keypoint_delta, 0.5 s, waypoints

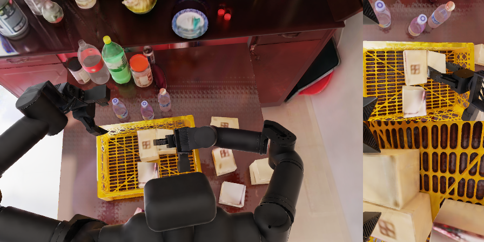R -96 1236 388, -41 87 27, -91 -35 -24, 89. L -294 982 391, 34 94 3, 9 0 -100, 103. Camera 1313, -2 93 37, 100 2 0

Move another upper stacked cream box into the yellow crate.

R454500494495498498504500500 L500500500499500505500500496
